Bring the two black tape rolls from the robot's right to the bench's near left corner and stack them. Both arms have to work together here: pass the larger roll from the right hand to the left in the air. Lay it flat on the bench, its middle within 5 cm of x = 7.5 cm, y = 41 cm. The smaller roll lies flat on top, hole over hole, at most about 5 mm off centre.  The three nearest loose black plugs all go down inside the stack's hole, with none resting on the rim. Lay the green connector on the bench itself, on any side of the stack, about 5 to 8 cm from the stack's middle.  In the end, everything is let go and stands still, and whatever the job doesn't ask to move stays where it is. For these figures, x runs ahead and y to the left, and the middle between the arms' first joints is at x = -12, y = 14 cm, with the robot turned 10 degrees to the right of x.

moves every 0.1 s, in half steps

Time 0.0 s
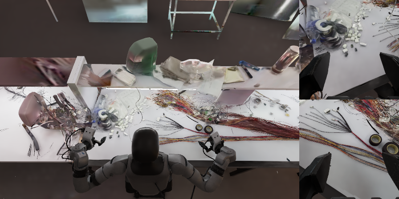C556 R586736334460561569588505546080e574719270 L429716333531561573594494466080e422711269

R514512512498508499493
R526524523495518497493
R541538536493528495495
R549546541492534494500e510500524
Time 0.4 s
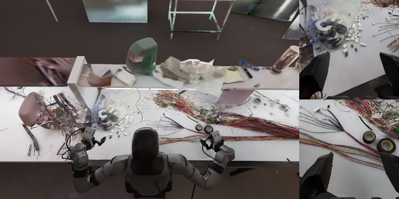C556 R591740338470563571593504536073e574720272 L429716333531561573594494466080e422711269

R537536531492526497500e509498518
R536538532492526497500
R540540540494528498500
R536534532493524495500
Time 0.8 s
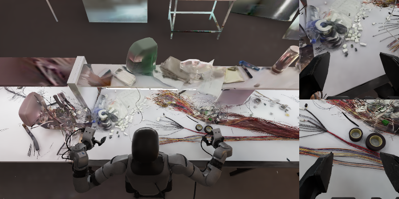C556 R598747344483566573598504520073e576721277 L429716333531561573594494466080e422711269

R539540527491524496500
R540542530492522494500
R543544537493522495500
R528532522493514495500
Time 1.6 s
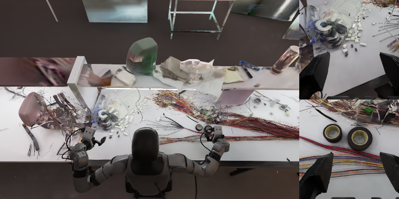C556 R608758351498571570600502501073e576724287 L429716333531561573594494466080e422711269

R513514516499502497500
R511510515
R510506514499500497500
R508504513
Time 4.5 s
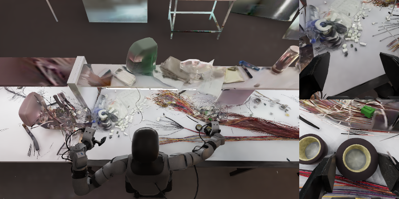C556 R612771365501571570600500498061e574722308 L430717333531561573594494466080e423708266

R497504501498500499460
R496506499499498502460
R488476499500494510490 L511500505507506497500
R485448497501490520490 L525502510512510496500
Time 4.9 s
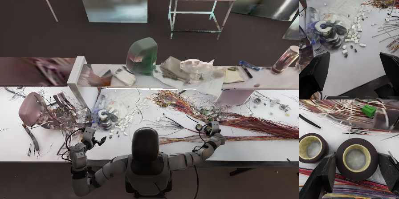C556 R611769364498572569600503500061e574721308 L430716333532558574593494464080e424709265

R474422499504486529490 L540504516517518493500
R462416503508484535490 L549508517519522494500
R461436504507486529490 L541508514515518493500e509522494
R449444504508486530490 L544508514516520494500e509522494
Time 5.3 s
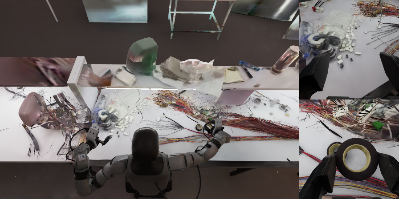C556 R605758364480569570598520508061e577717306 L437716336542548577589496455080e425715266

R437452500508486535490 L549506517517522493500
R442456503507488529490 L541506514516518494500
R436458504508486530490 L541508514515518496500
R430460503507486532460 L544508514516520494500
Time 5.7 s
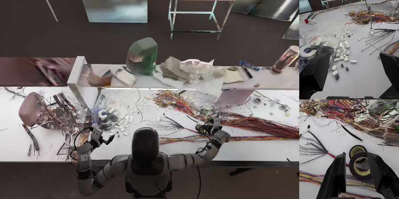C556 R595753364463563569592537516026e577718304 L444716339552537577584498445080e426719266

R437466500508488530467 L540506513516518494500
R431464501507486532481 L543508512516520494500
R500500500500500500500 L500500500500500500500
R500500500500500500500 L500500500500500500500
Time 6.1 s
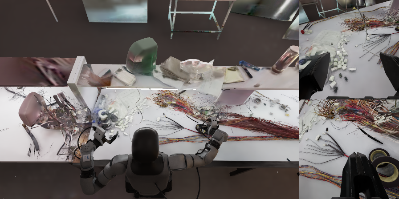C556 R588750364453557568586546521000e577719302 L447716341556530577580501441080e427723268

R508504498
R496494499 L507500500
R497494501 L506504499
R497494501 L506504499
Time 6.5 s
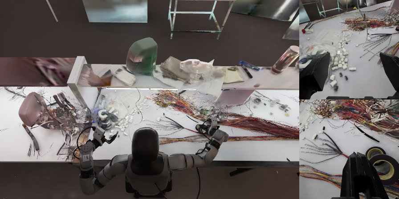C556 R588751363454558567587545520000e577719302 L447715341556529577581500441080e427723267

R497496501 L506504499
R508500491506502495540 L506504499
R520504482512504486540 L503502499
R533508470520504475540
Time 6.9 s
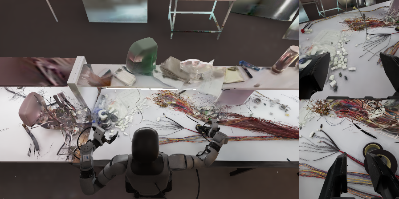C556 R590753360458559569589541520036e577721299 L447716341557530577580500440080e427723267

R539504468524504468540
R530496482521504476537
R525498488519502479522
R525506485515502481508
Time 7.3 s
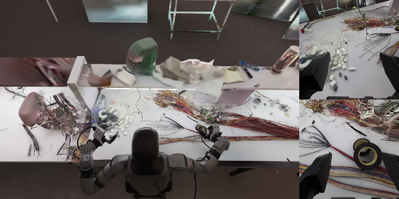C556 R595754356466556576594527522078e576725292 L447716341557530577580500440080e427723267

R526514479513504482500
R522508486509504487500
R518506488507504490500
R517508490504502491500
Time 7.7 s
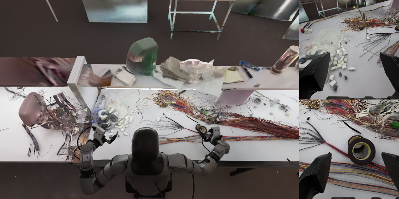C556 R597756354470554579595519523079e574727289 L447716341557530577580500440080e427723267

R516514487503504492500
R515512489502504494500
R514512487502504494500
R514512487502502494500
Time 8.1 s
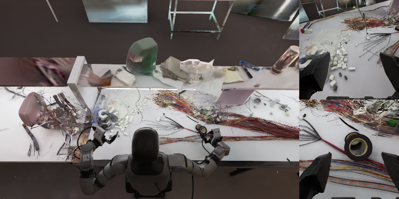C556 R599758353473554580596516522079e574728288 L447716341557530577580500440080e427723267

R512512489503502495500
R511510491
R507506493
R506502495
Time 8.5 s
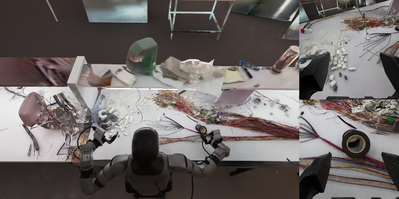C556 R600759352474553581596514522079e573728288 L447716341557530577580500440080e427723267

R505502496
R505502496
R505500496
hold
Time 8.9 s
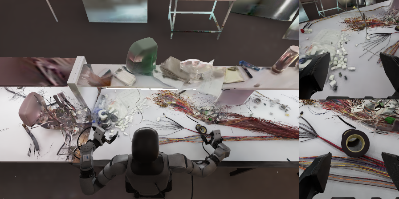C556 R600759351474553581597514522079e573728288 L447716341557530577580500440080e427723267

hold
hold
hold
R494514515498502499500
R490526532
